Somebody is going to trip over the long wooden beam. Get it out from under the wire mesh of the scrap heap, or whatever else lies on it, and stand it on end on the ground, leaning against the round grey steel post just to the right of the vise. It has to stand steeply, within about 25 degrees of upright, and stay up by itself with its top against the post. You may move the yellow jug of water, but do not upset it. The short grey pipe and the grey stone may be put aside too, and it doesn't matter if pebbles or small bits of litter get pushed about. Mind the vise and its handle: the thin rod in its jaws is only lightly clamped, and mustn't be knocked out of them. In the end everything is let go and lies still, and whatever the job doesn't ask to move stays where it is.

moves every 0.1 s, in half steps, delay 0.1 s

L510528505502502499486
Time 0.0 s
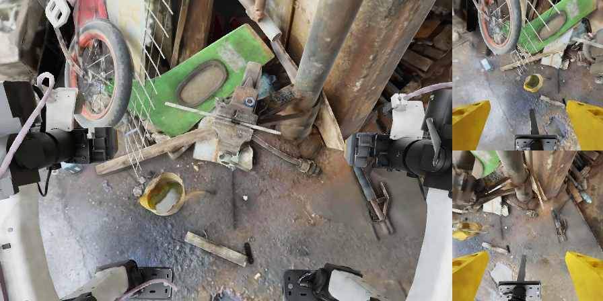C569 R577642307503589546600499495094 L429640312502587550600498500094

L521556509502504499486
L529574510504506499493
L525546504504506499500
L524542502506506500500
L526548507509506501500
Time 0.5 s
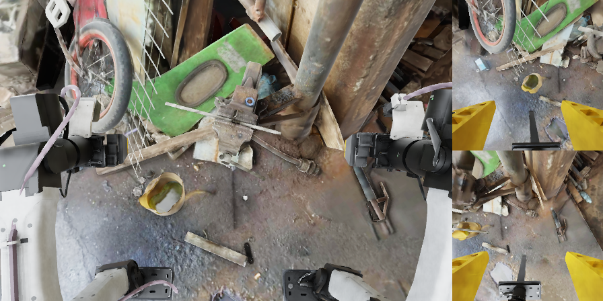C569 R577642307503589546600499495094 L432652314504587550600498497081

L532566507508508499500
L522546502
L524548502504504499500
L527550509508506499500
L532566507506506500500
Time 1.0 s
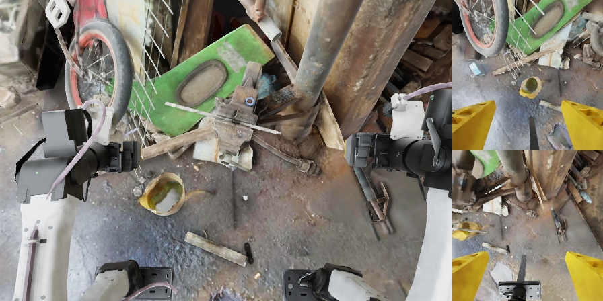C569 R577642307503589546600499495094 L436665316506585553600498493081

L524546502
L524548502504504500500
L525550510511504500500
L530570506508506499500
L521548499
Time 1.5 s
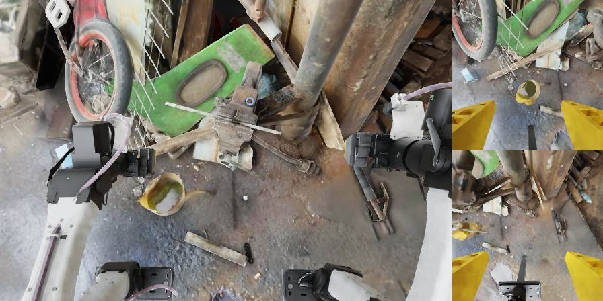C569 R577642307503589546600499495094 L441679319508583556599498488081

L522548501502504499500
L527554509506506500500
L532574507504508500500
L523560498
L521560499499504503500
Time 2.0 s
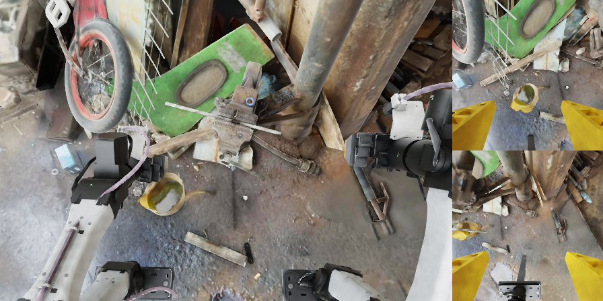C569 R577642307503589546600499495094 L446691320511581558599498484081

L524560508505504502500
L529580504503506501500
L519562495
L518562498499504503500
L524562508505506502500
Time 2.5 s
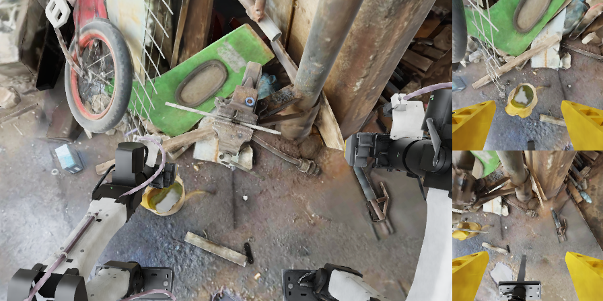C569 R577642307503589546600499495094 L450704321512580559598500481081

L529582502501508504500
L518564491495506504500
L518560496497506503500
L523560511503506503500
L526580507500508504500
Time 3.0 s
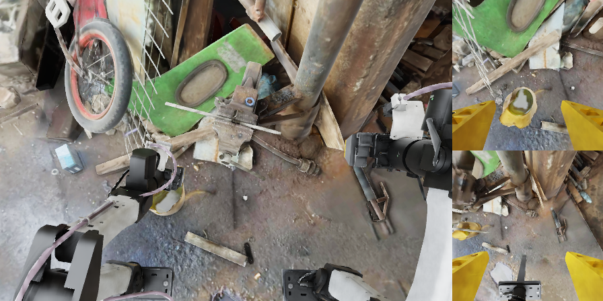C569 R577642307503589546600499495094 L455717323513577562597502477081

L517564494496506506500
L515560501498506507500
L519562517503508508500
L521580518499510509500
L516556513498510507500
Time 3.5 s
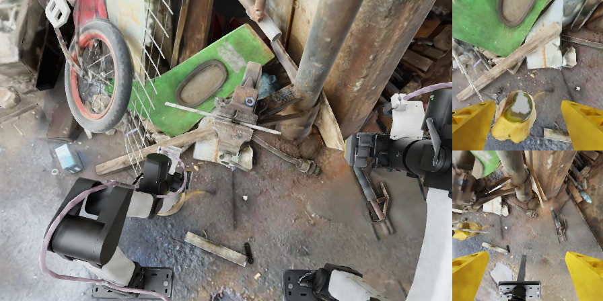C569 R577642307503589546600499495094 L458732324513579560596504473081

L519542535503512508500
L524542553508514510500
L526560559507516512500
L518544538505514509500
L516540543504514511500
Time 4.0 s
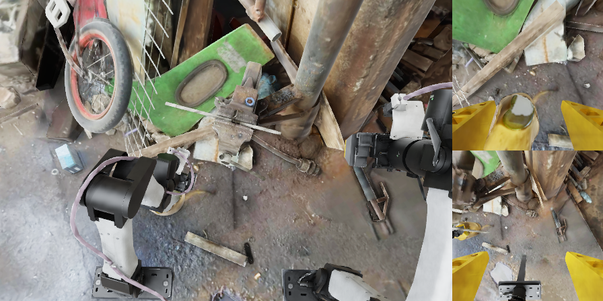C569 R577642307503589546600499495094 L460746328513581558594508468081

L517542558504516511500
L517556570505516513500
L512540549504514511500
L506542547500514513500
L506546557501516515500
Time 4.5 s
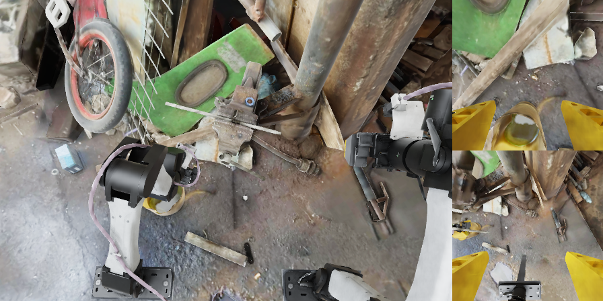C569 R577642307503589546600499495094 L462756336512582556591513462081

L507556572502518516500
L506538551502516512500
L500536553499518515500
L498540565498520518500
L498548582499524520500
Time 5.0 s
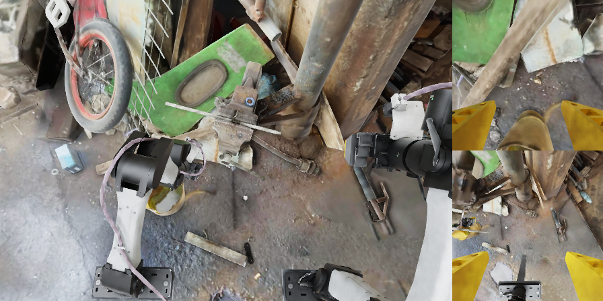C569 R577642307503589546600499495094 L464766345510585552586519453081

L495544585498530524500
L492536582497534527500
L493520567500530523500
L492508560500532523500
L490504553496534525500
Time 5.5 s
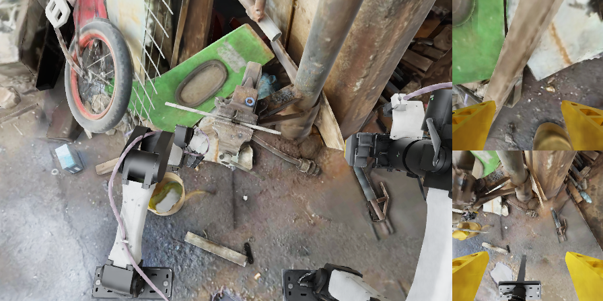C569 R577642307503589546600499495094 L464774359506589545573527437081

L489504547499530522500
L489498545499530522500
L490500536495532521500
L492500535497530520500
L492494537497534520500
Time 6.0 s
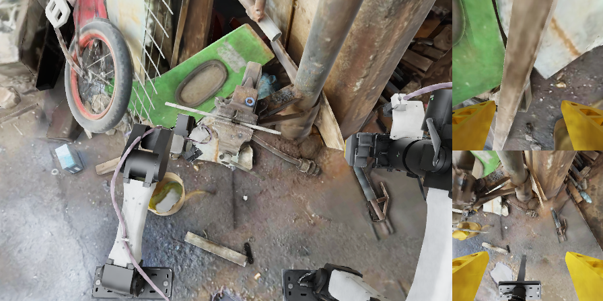C569 R577642307503589546600499495094 L463774364503592539558530424081

L491492533492538524500
L492490531494536524500
L495490532497532520500
L494496524499524515500
L496502518500518511500
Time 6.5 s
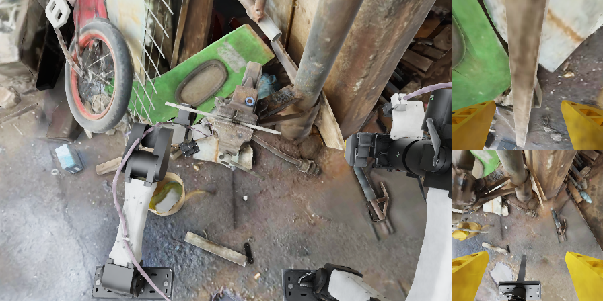C569 R577642307503589546600499495094 L462771368497595532537531412081

L498506511500512506500
L498506511501508504500
L500504511501506502500
L500504511
L500504513
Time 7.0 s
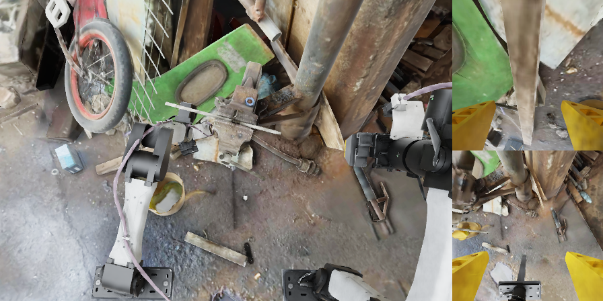C569 R577642307503589546600499495094 L461771368496595531533531411081

L500506513
L500506511
L500506511
L499506509
L500504511
L499506509
L499506509
L500504511
L500504511
L500504511
L500504511
L500504511
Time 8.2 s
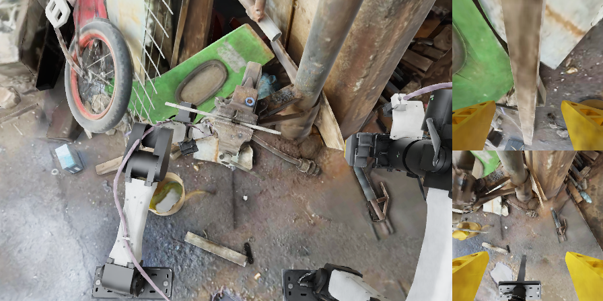C569 R577642307503589545600499495094 L462771369496595531532531411081

L498504507
L499504503
L500502504
L499502503
L497502503
L497502503
L499502503
L499502503
L493524509502500499494
L488544515504500499494
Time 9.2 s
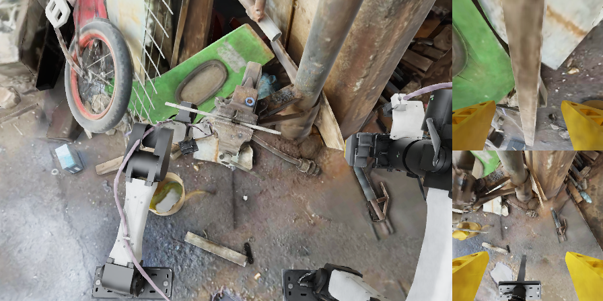C569 R577642307503589545600499495094 L462772369496595532531531410079

L487542511
L486540507
L489530517
L494526524505500496500
L492524518505500496500
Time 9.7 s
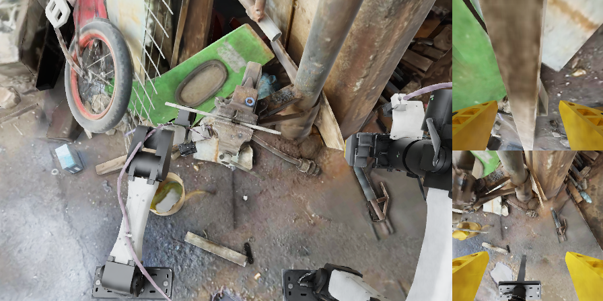C569 R577642307503589545600499495094 L460780370496595532531531410075

L492522514
L496520512
L499516513505502496500
L500516513505502496500
L500512511
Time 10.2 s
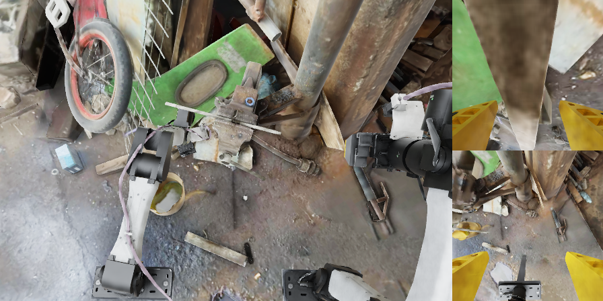C569 R577642307503589545600499495094 L458785372496594533532533411075

L499510509
L500508511
L502504510
L502502510
L503502508
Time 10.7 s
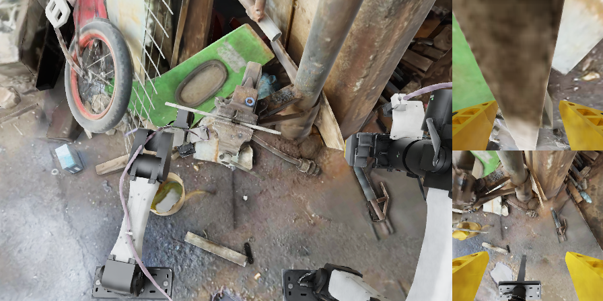C569 R577642307503589545600499495094 L458786372496594533532533411075

L503502508
L503502508
L503502508
L503500508
L503500508
L503500508
L503502508
L503500508
L503500508
L503500508
L503500508
L503500508
L503500508
L503500508
L502502506
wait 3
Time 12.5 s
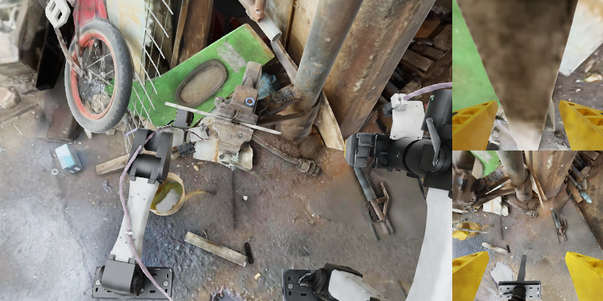C569 R577642307503589545600499495094 L458786373497594534532534411075

hold
hold
L500504504499500498460
L498508507499500498460
L499506503500500500460
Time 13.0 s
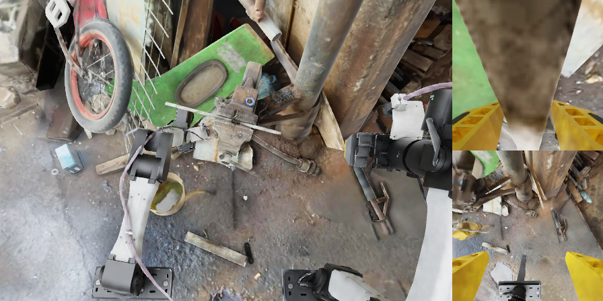C569 R577642307503589545600499495094 L458787374498594534532533411050

L498504501500500500460
L496504501500500500460
L496504501500500500460
L504482492503502497490
L509458484506504493490
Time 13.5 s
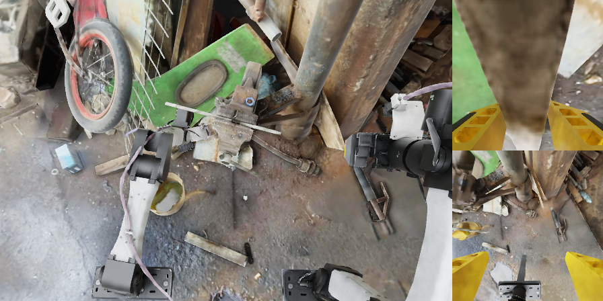C569 R577642307503589545600499495094 L458787374498594534532533411044

L513454472506506493490
L515454471502508495460
L517460477503508497460
L519452493505504496460
L520450497505504496461
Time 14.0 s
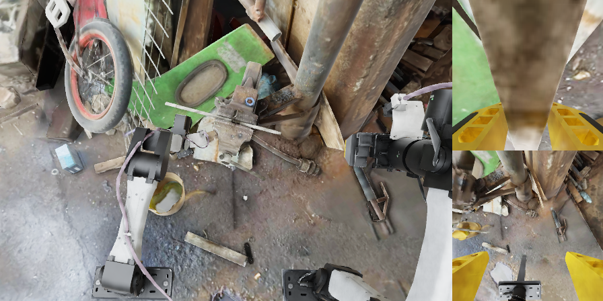C569 R577642307503589545600499495094 L458787367502593535528533410040

L520444503508502497490
L520440508511500496490
L523438511511500496490
L522436520511500496490
L520436527511498496490
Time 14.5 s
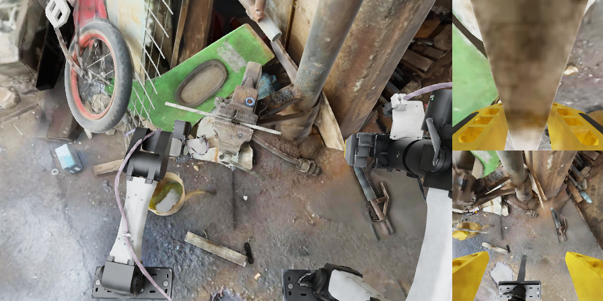C569 R577642307503589545600499495094 L459787362503594535525533409040

L521436533511498496490
L521436533511496496490
L521436535511496496490
L521436533511496496490
L521436535511496496490
L521436535511496496490
L521436533511496496490
L521436535511496496490
L521436533511496496490
L521436535511496496490
L521436533511496496490
L521436535511496496490
L521436533511496496490
L521436533511496496490
L521436533511496496490
L521436533511496496490
L521436535511496496490
L519440535511498496490
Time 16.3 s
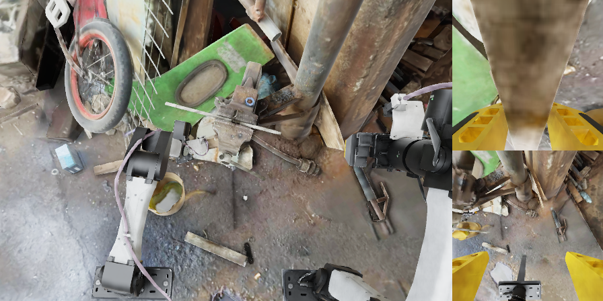C569 R577642307503589545600499495094 L459786362504594535526533409040

L516448532512500498490
L512456527510500498490
L512460526508502499490
L510460526509502501490
L510460526509502501490
L530450506517508500490
L548440485525514499490
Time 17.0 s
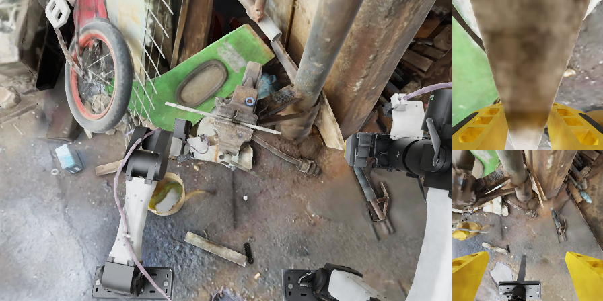C569 R577642307503589545600499495094 L460784362504593536528534410040

L551440481525516499490
L559438476525520499490
L559434476530522500490
L549438484526518501490
L554444478523522504490
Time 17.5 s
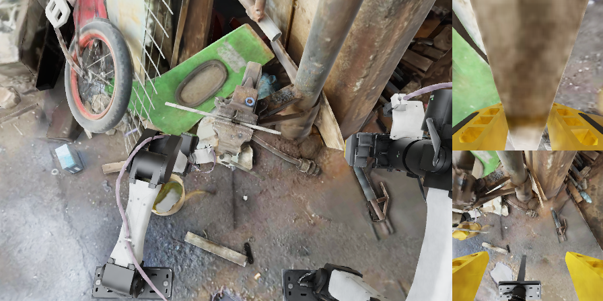C569 R577642307503589545600499495094 L469779353511587548521545413039

L557448475524524506490
L548452480522522507490
L550458475519528510490
L552458472519532510490
L544458482519528510490
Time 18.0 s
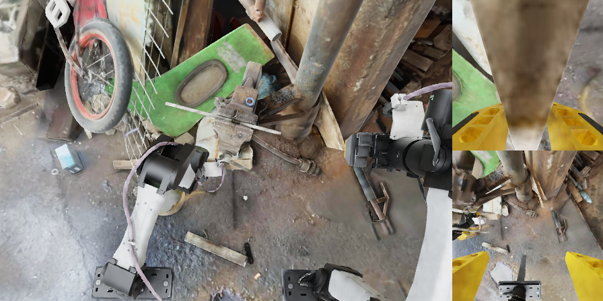C569 R577642307503589545600499495094 L479777342518584551509551414039

L549458478516532513490
L552458474514534514490
L545458483514530514490
L556460484516526515490
L561464482517520517490
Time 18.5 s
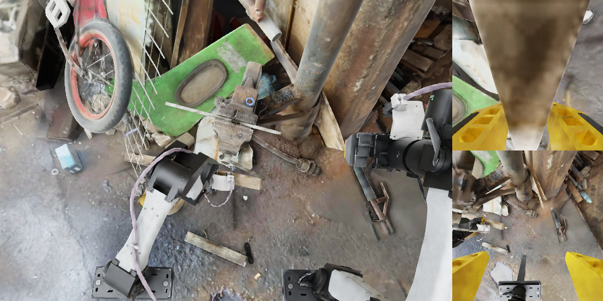C569 R577642307503589545600499495094 L489775331525584547492551414039

L553466487515514518490
L553472489518508519490
L552476498521500518490
L546474509523494517490
L558480513524492514490
